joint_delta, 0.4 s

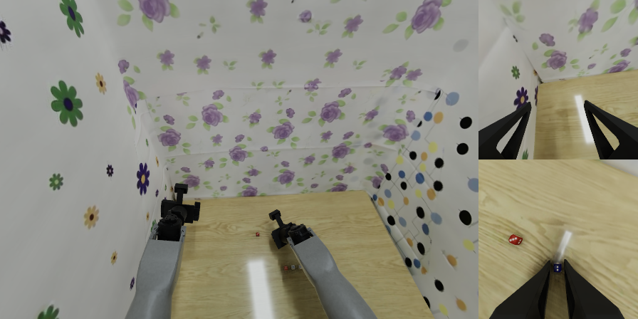R joints -5 -8 18 71 7 -42 19, 567 -102 15, 43 25 -87, 49 -87 -1, 22. L joints -5 8 -1 -98 0 41 1, 605 275 209, 79 6 -60, -4 -99 -14, 89. Torso joints -100. Base. Camera 156 60 930, 69 0 -73, 0 -100 0

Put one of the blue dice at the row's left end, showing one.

R500500500507500495500484 B500500500
